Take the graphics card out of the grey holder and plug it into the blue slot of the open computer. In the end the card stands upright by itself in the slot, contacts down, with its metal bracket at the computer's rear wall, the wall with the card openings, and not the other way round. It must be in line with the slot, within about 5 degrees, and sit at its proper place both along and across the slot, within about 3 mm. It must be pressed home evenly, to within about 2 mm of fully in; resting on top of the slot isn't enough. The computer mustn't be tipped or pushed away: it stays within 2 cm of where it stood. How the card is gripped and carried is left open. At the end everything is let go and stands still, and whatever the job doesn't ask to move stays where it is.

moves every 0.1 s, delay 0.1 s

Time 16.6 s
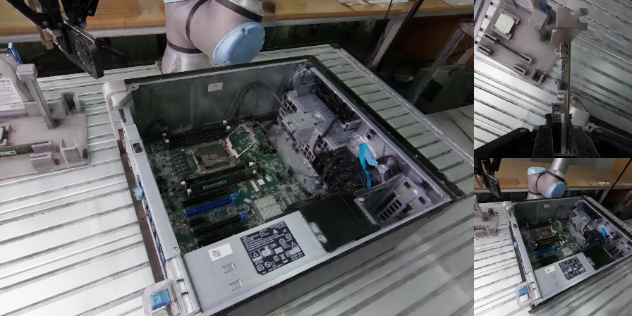C548 R453561348501600498554501584016

R580504464501449501490
R581505463501449501490
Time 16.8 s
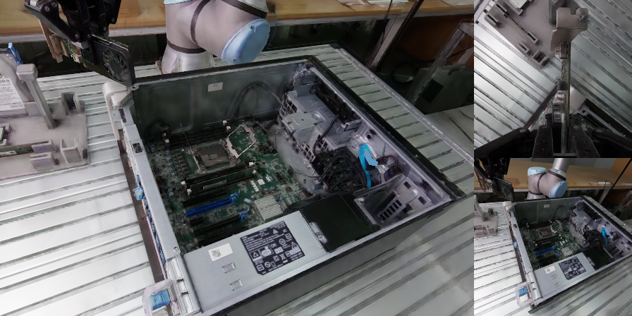C548 R463562344501600498535501594016

R582505462500448501490
R584505461500450501490
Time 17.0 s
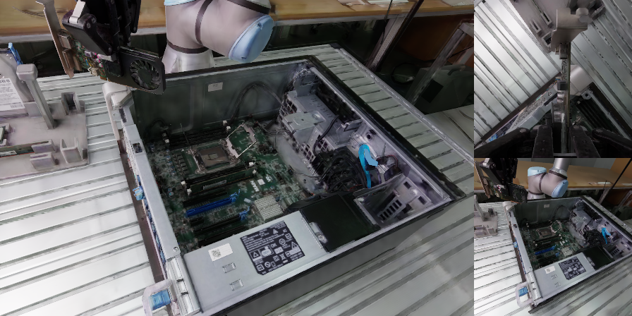C548 R470562340501600499519501598016

R586506461500451501490
R583505462500457501490
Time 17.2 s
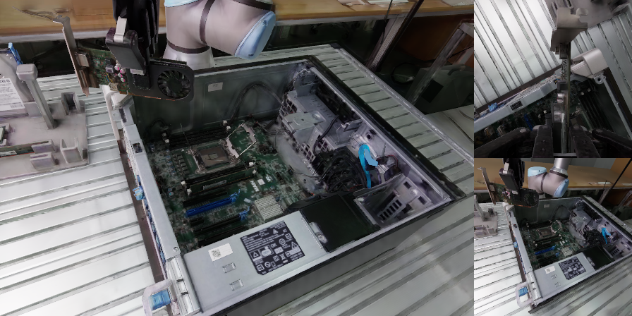C548 R482563334501600499493501600016

R580505464501462501490
R571505468501469501490
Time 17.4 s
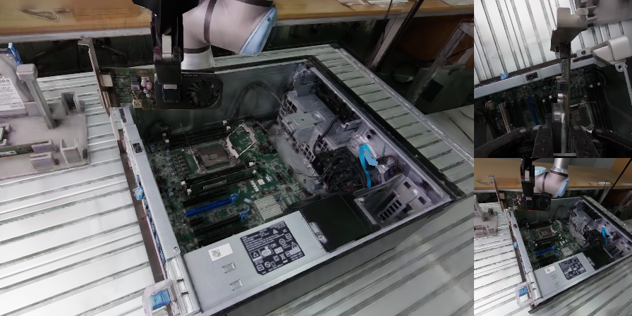C548 R490563331501600499479501598016

R563504472500476501490
R551504477500484501490
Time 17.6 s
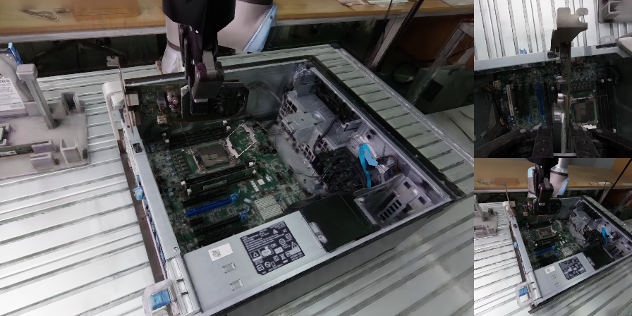C548 R501564326501600500464500593016

R542503482500490501490
R529502488500494500490
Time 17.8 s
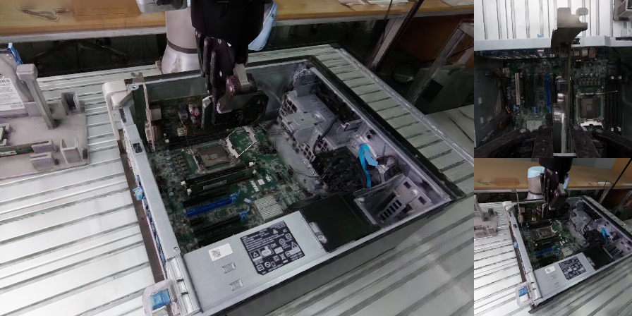C548 R507565323500600500458500591016

R518501493
R510500496
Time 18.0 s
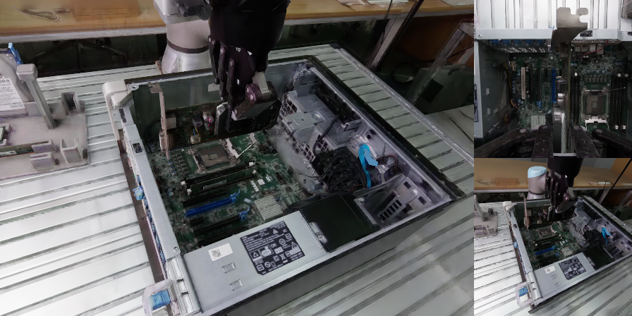C548 R510565322500600500456500590016

R505500498
R503500499
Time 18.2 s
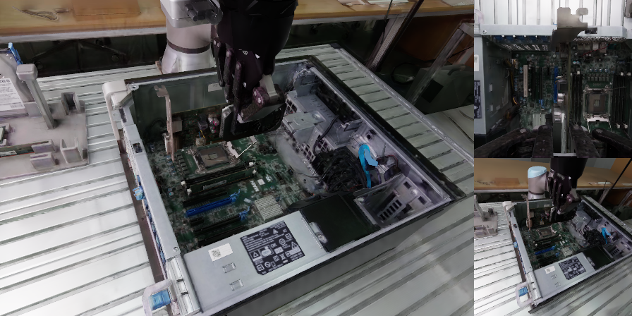C548 R511565321500600500455500589016

hold
hold
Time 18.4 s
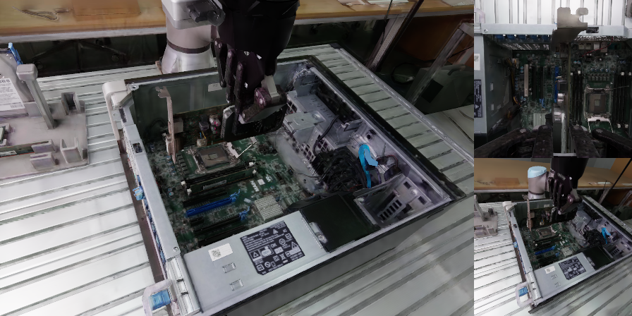C548 R511565321501600500455500589016

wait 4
R499508501
R499516501
R499529500
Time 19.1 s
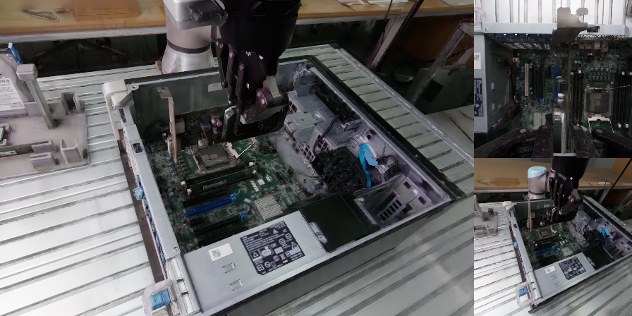C548 R511565321501600500455501589016

R498539501
R498550500
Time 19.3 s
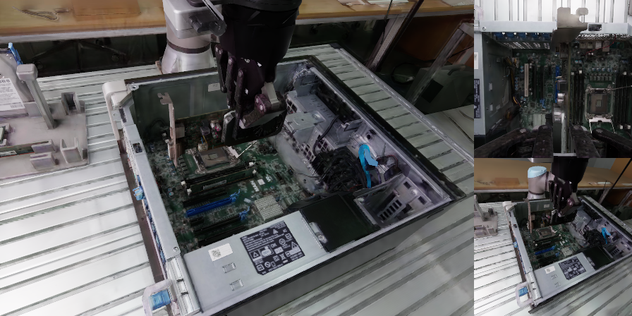C548 R511568321501600500455501589016

R497558500
R497564500
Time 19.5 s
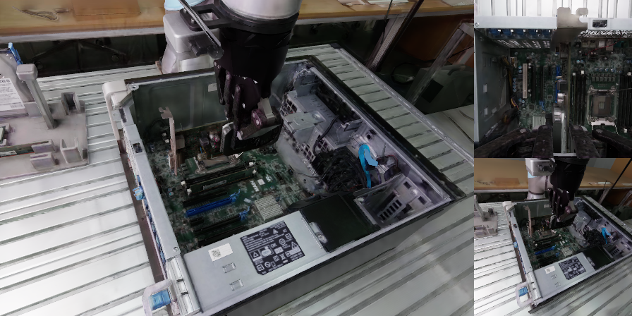C548 R511575321501600500455501589016

R497567500
R496565500
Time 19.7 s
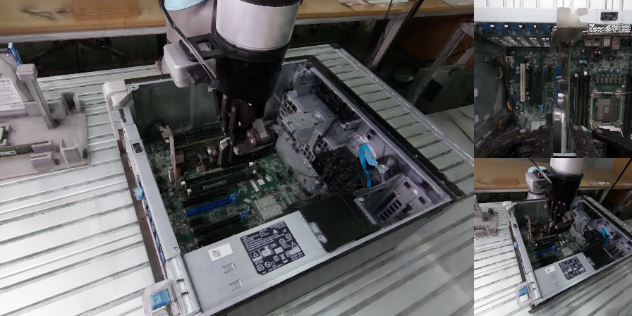C548 R511581321501600500455501589016

R495561500
R495554500
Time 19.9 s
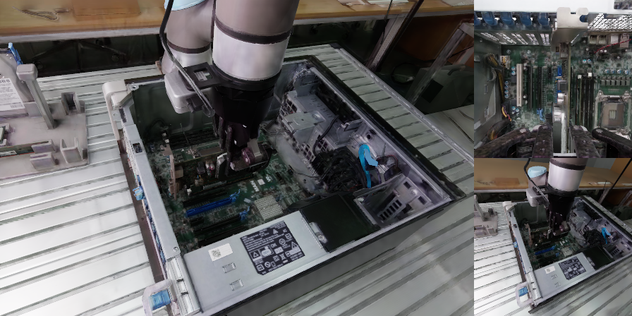C548 R511590320501600500455501589016

R495547500
R495538500
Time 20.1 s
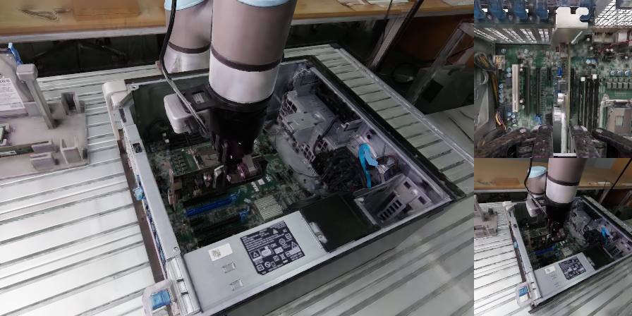C548 R510597320501600500455501589016

R496530500
R497521500
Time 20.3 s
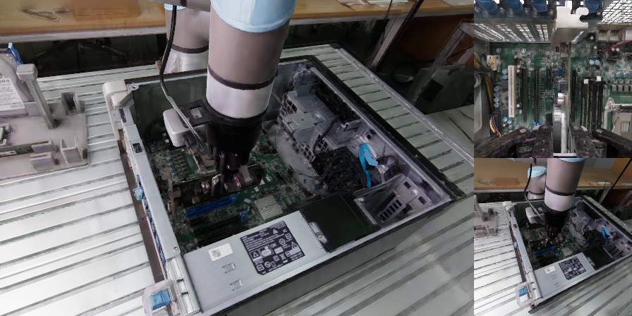C548 R510601320501600500455501589016

R497513500
R498508501
